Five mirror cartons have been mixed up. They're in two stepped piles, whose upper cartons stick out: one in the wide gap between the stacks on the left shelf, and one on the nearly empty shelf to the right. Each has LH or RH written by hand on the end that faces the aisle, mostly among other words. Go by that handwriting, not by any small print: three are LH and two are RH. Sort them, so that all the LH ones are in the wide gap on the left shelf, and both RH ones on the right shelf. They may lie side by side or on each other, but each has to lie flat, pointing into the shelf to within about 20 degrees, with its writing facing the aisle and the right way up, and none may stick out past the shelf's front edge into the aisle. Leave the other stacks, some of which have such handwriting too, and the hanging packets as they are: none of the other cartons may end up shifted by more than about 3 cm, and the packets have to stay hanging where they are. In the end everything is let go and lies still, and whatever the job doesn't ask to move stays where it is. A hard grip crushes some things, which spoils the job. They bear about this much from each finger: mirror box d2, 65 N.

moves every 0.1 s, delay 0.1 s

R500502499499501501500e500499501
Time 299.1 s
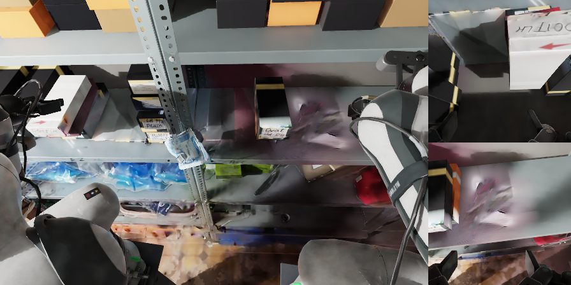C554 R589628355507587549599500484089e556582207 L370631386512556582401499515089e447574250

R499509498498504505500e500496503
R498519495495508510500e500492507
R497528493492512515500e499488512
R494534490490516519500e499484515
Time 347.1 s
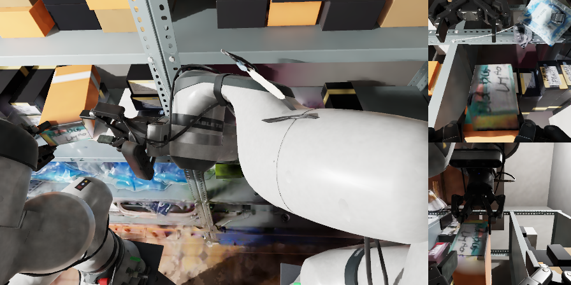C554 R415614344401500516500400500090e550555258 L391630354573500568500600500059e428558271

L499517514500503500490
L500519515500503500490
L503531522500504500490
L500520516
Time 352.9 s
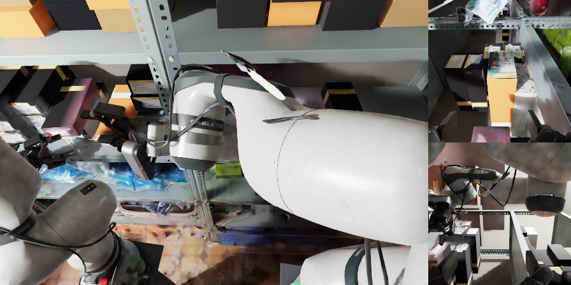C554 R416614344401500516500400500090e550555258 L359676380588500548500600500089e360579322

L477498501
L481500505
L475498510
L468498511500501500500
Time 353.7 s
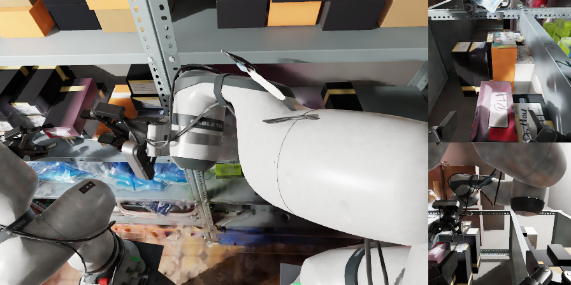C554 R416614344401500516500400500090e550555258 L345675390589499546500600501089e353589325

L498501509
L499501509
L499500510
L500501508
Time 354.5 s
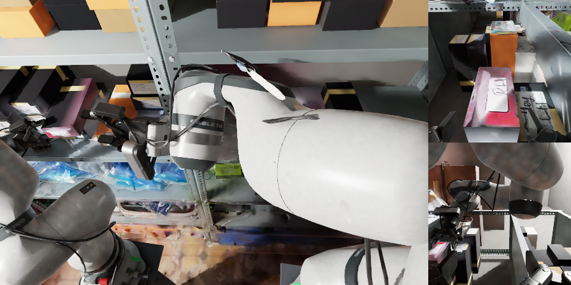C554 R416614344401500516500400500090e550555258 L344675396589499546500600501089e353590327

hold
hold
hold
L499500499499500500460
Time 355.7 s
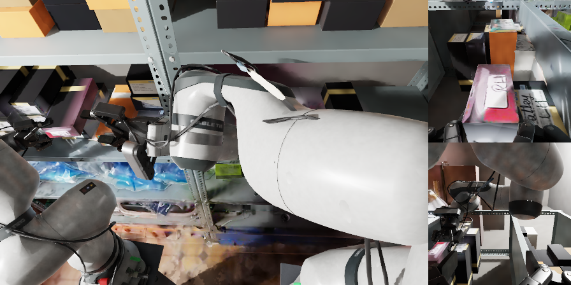C554 R416614344401500516500400500090e550555258 L344675397589500546500600500058e353590328

hold
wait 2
L502489499
L504479497
L512472488500498500490
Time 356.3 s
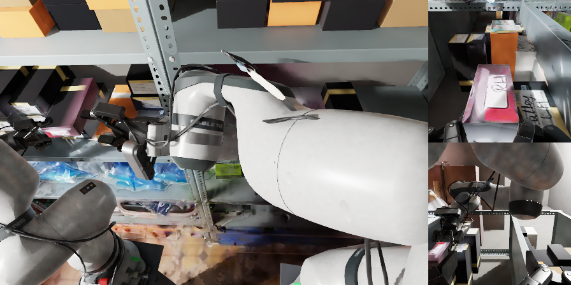C554 R416614344401500516500400500090e550555258 L345672397589500545500600500058e355587326

L518475481500497500490
L522479477500496500490
L514488487
L513486487501498501490
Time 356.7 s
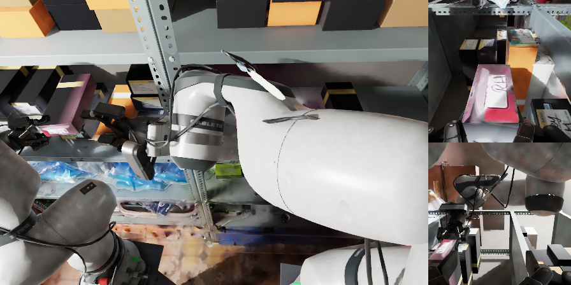C554 R416614344401500516500400500090e550555258 L351663389587500549500600499058e362577320

L515483483501497500490
L520476476501496500490
L513483483500497500490
L512486486500497500490
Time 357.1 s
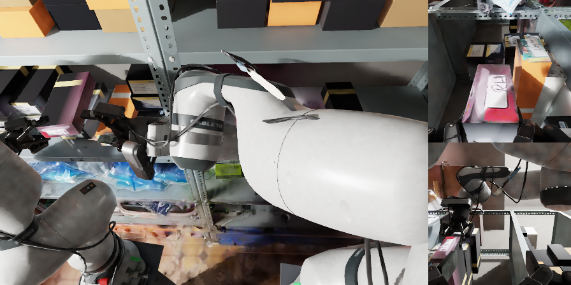C554 R416614344401500516500400500090e550555258 L357656381585500552500600500058e369569314

L514484484501497500490
L519476476501495500490
L513482483500497501490
L512486485500497500490
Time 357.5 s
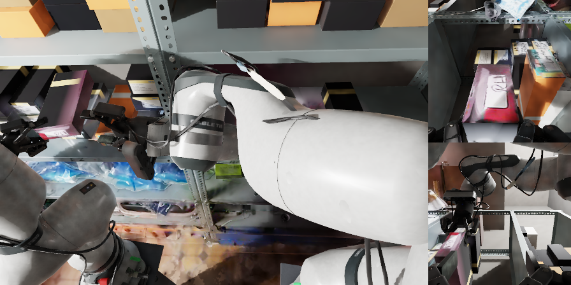C554 R416614344401500516500400500090e550555258 L363649374583500556500600500058e378562306

L514484484500497500490
L519476477501495500490
L513481483500496501490
L512485485500497500490
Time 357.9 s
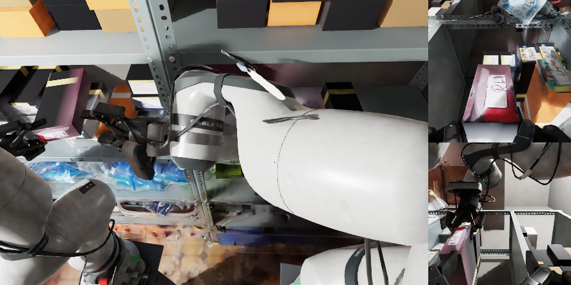C554 R416614344401500516500400500090e550555258 L369642367580501560500600500058e389557296

L514484484500497500490
L518476476501495500490
L513482482501496500490
L512486485500497500490
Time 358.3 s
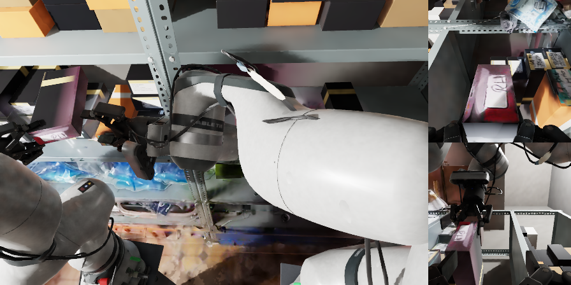C554 R416614344401500516500400500090e550555258 L374634359577500564500600500058e401555286

L514485485500497500490
L518475477501495500490
L514481482501496500490
R493501501 L513486485500497500490
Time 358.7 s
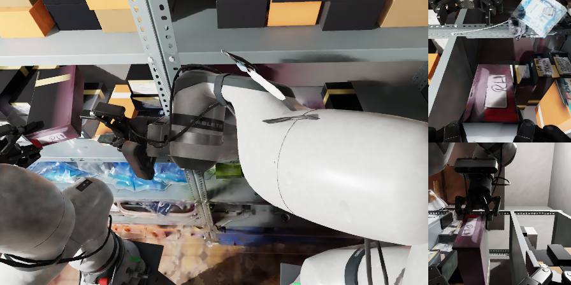C554 R416614344401500516500400500090e550555259 L380627352573500568499600500058e416555277

R486501501 L514484484500497499490
R481501502 L519476477501495500490
R488501503 L514483482501496500490
R489501502 L511488488500497500490
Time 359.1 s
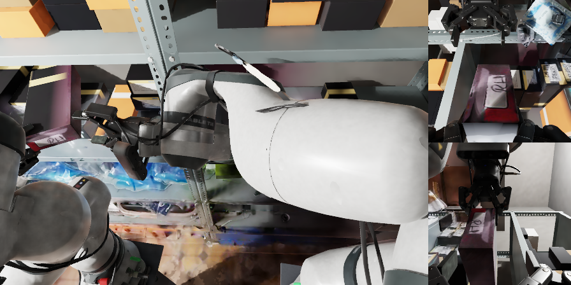C554 R410615344401500516500400500090e549555264 L386620345570501571499600500058e432559271

R487501501 L509489490
R483501501 L511486486501497500490
R487501504 L510488488501497500490
R492500503 L506493494
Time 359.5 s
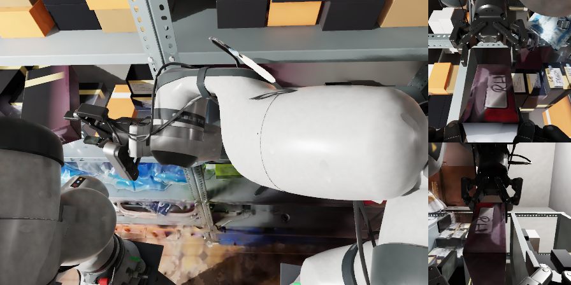C554 R405615344401500516500400500090e548555268 L389616340568501574500600500058e441563270

R492500501 L502496498e503500505
R491500501 L500498500e499498506
R491501501
R492501502
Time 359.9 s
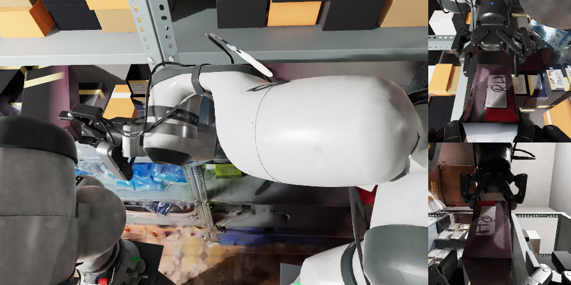C554 R402615344401500516500400500090e547556272 L390616340568501573500600499058e444564271

R492500501
R491500501
R493500502
R496501502
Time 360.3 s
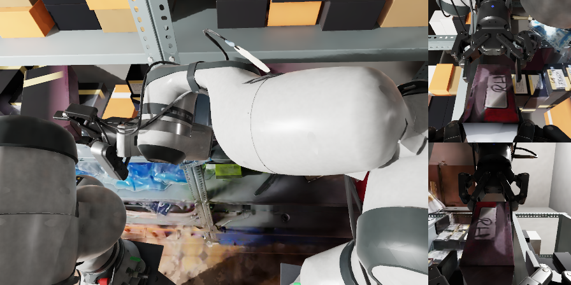C554 R400615344401500516500400500090e546556275 L390615340568500573500600500058e444564271

hold
hold
hold
R499500500500499500460
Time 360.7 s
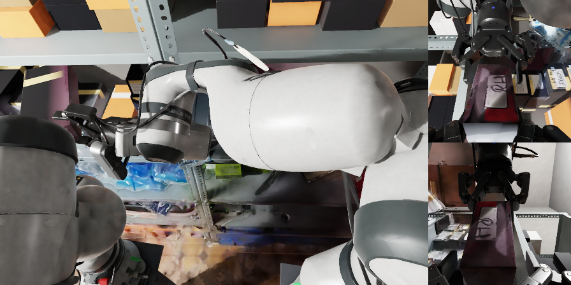C554 R399615344401500516500400500090e546556276 L390615340568500573500600500058e444564271

R499500500500499500460
R500500501500500500460
R500500501500500500460
R500500500500500500460
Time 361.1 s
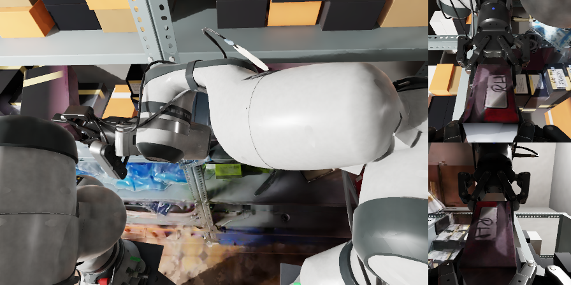C554 R399615344401500516500400500059e546556276 L390615340568500574500600500057e444564271

R500500499500500500460
R500500499500499500460 L501501500500500500460
R500500499500499500460 L501501500500500500460
R499500499500500500460 L501501500500500500534
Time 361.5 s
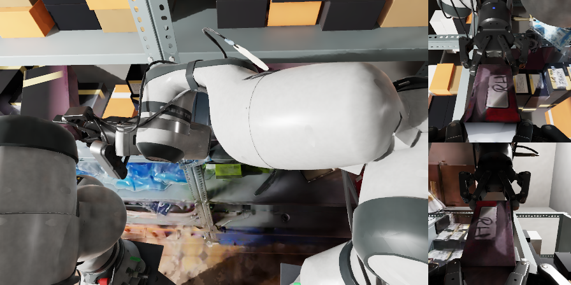C554 R399615345401501515499400500055e546556276 L390615340567500574500600500055e444564271

L500501499500500500534
L500500500500500500534
R501499501 L499501500499500500527
R502498504 L499501500499500500517
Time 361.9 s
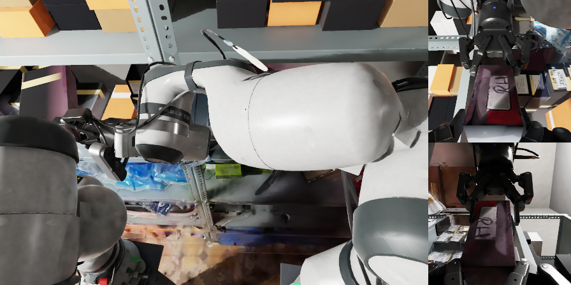C554 R399616344401501515499400500055e546556276 L390615340568500574500600500081e445564271

R500498501 L499501500500500500507
hold
hold
hold
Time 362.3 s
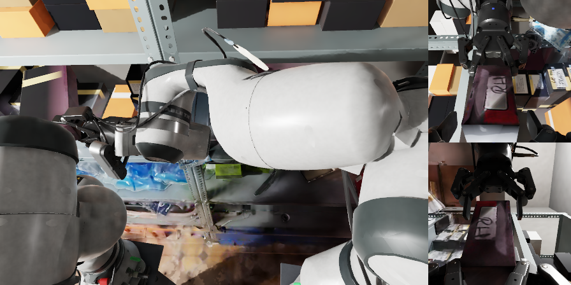C554 R399615344401500516500400500055e546556273 L390616340568500574500600500088e444564271

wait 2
R515500498
R530500495
R532499493
R530498492500497501490
R530498495499495501490
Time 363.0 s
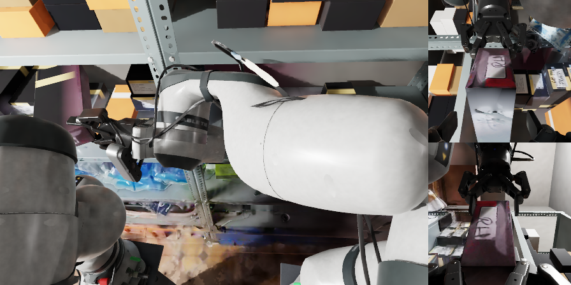C554 R410615342401500515499400500055e549555262 L390616340568500574500600500088e444564271

R537498496499494501490
R526498494500496500490
R524498491500495500490
R529498492499494500490
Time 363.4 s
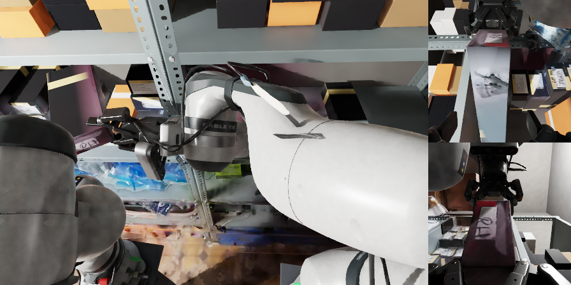C554 R422614340400500509500400499055e552556252 L390616340568500574500600500088e444564271

R538497492499493500490
R527497493500495500490
R523499490500494500490
R528501490499493500490
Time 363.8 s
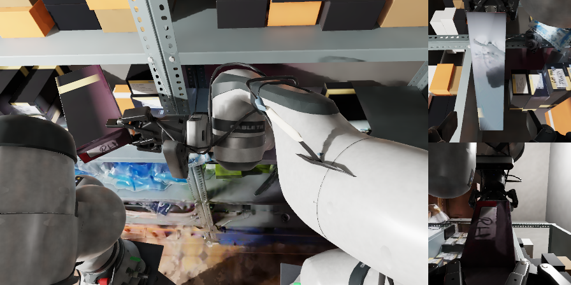C554 R434613337400500501500400499055e555557244 L390616340568500574500600500088e444564271

R538501488499493500490
R527499491500495500490
R523500489500495499490
R527502488499494499490
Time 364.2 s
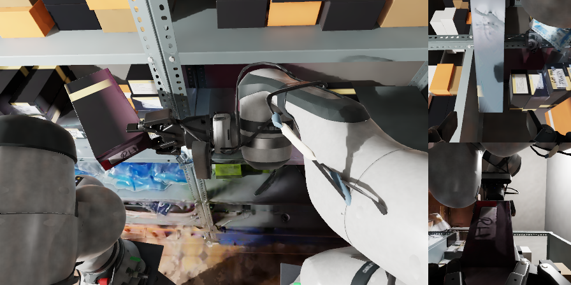C554 R445613333400500493500400499055e558559239 L390616340568500574500600500088e444564271

R537502487499493500490
R527501490499495501490e508501495
R524501490499495500490
R527502488499494499490
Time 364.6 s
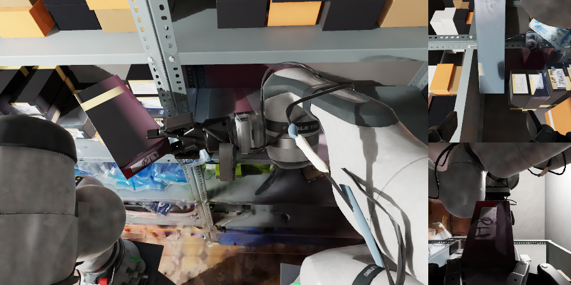C554 R457614329401500486500400500055e560560236 L390616340568500574500600500088e444564271

R536502485499493500490
R527501490500495500490
R525502490500495500490
R528503489500495500490
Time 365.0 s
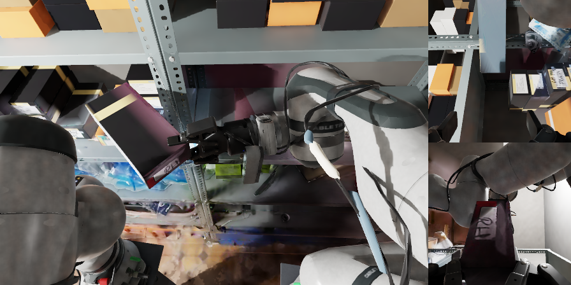C554 R469614324402501478500400499055e561561235 L390616340568500574500600500088e444564271

R537503488499494500490
R527502491499496500490
R525502492500496500490
R529503491500496500490
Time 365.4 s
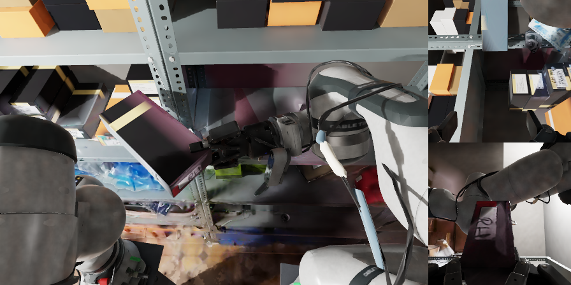C554 R480615321404500473500400499055e562561234 L390616340568500574500600500088e444564271

R538504490499496500490
R527502494
R525503495
R530504496500498500490
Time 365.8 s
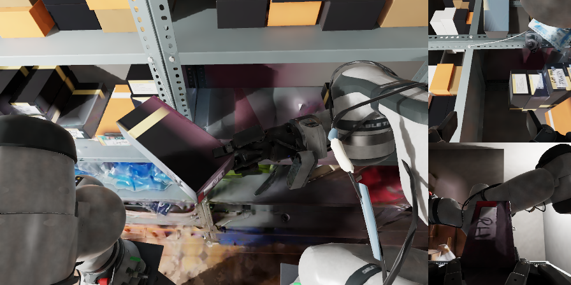C554 R492617318405501469500400500055e561560235 L390616340568500574500600500088e444564271

R539505496
R528503498
R525505500
R529506501499500500490
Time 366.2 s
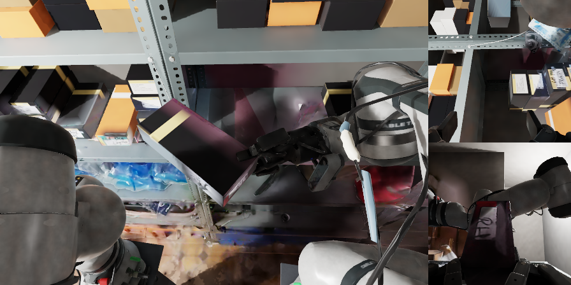C554 R504618317405501469500400499055e562559238 L390616340568500574500600500088e444564271

R538507503
R527505501499501500490
R523507504500502499490
R527509508500504500490
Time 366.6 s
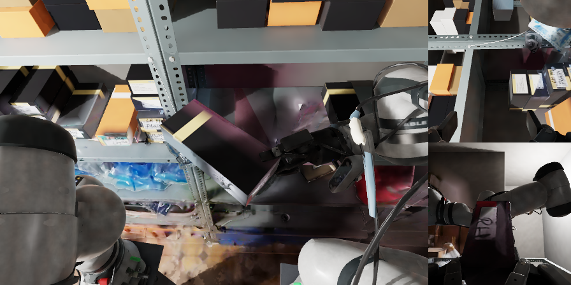C554 R516621319404501471499400499055e563557244 L390616340568500574500600500088e444564271

R535512512499505501490
R525509508
R521509509499502500490
R524511512499504499490
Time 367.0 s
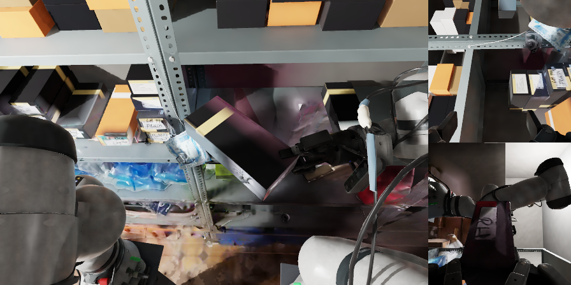C554 R527625323403500477500400500055e566555251 L390616340568500574500600500088e444564271

R532514516499507500490
R522510510500504501490
R519510510500503500490
R523511513499504500490
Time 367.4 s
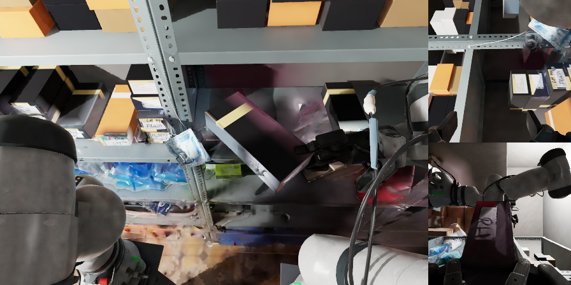C554 R537630329401500485500400499055e569554260 L390616340568500574500600500088e444564271

R531515518499507500490
R521512511499504501490
R518510510499503500490
R522511514500505500490
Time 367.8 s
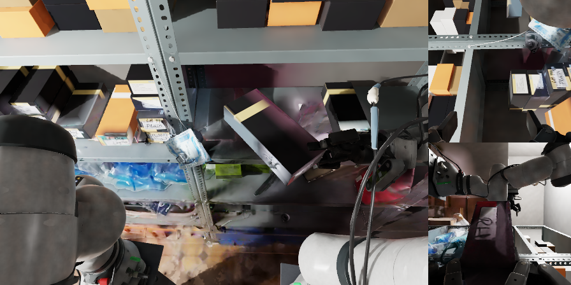C554 R546635335400500493500400500055e573554269 L390616340568500574500600500088e444564271

R531515519500508500490
R521511512499505501490
R517510511499504501490
R521510515500505501490
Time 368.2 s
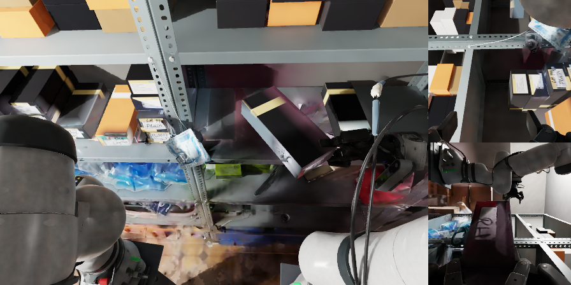C554 R556639342400501502499400500055e577555277 L390616340568500574500600500088e444564271

R530515519499507501490
R521511512499504501490
R518509512500504501490
R522510514500506500490
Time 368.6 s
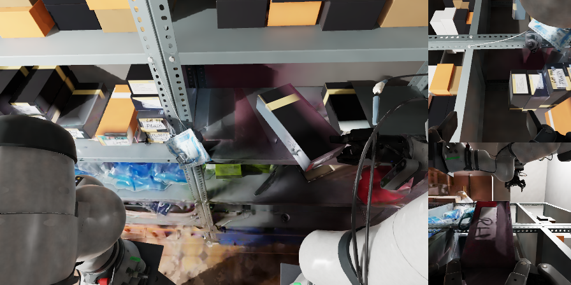C554 R565644348401500511500400499055e581558286 L390616340568500574500600500088e444564271

R530515518499507500490
R520512512499504501490
R517510513500504501490
R522511515500506501490
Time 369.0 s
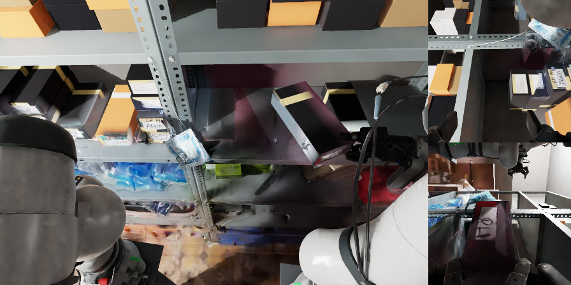C554 R575650355402500520499400500055e586561293 L390616340568500574500600500088e444564271

R529515518499507501490
R520511511499504501490
R517510512500504501490
R522510515500506500490
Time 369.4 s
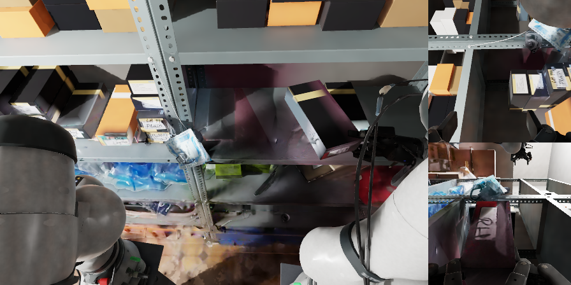C554 R584654361404500528500400500055e590565300 L390616340568500574500600500088e444564271

R530515518499507501490
R520512512499504501490
R517510513500504501490
R521511515500506500490
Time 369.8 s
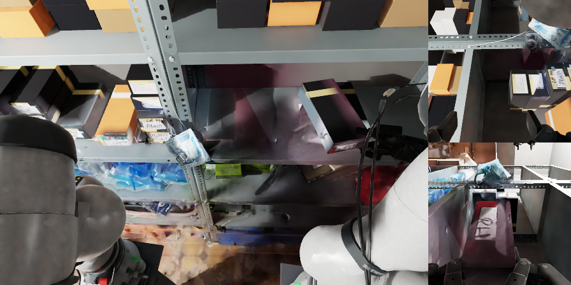C554 R594659368407500536499400500055e595570305 L390616340568500574500600500088e444564271

R529515518499507501490
R520512511499504501490
R517511513500504501490
R521511515500506501490
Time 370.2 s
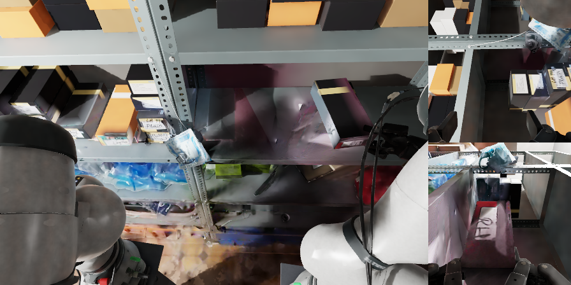C554 R603664374410501544499400500055e599575309 L390616340568500574500600500088e444564271

R526514516499507501490
R520512512499504501490
R513507510499503501490
R511506508499503501490
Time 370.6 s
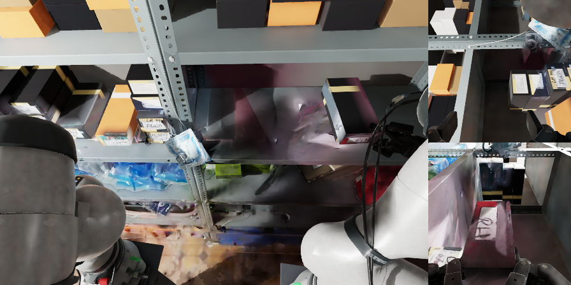C554 R612669380414501552499400500055e603579312 L390616340568500574500600500088e444564271

R511507506500503501490
R508506504
R506504504500501501490
R505503503
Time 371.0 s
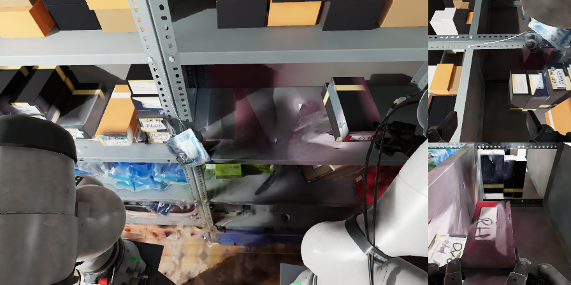C554 R616671382416500555499400500055e605581313 L390616340568500574500600500088e444564271

R505503503499502501490
R505504503
R505505504
R503504502
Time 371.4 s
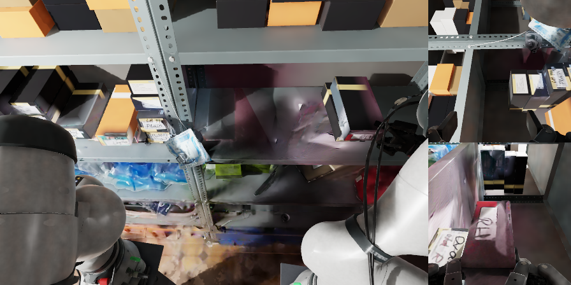C554 R618672384417501556499400500055e605582313 L390616340568500574500600500088e444564271

R501502500
R499499498
hold
hold
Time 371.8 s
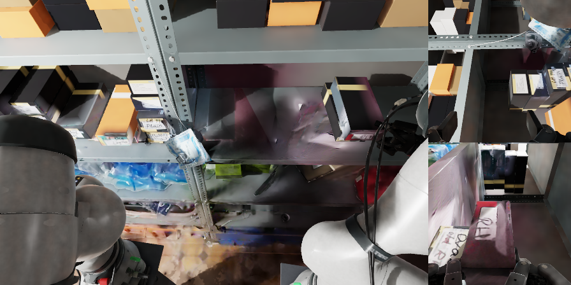C554 R619672384417500556500400500055e606584314 L390616340568500574500600500088e444564271

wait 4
R500506501
R500512502
R500517504
R501516507
R502508506
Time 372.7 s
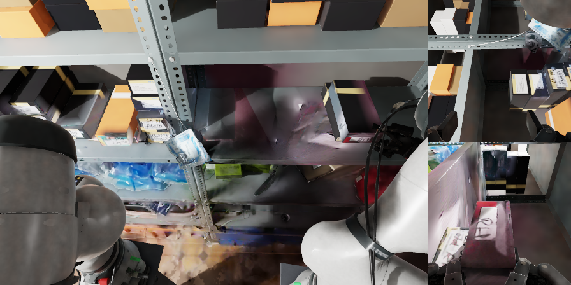C554 R618677385417500556500400500055e607586315 L390616340568500574500600500088e444564271

R502503503
R502503501499501500535
R501503500499501500535
R501503501500501500535
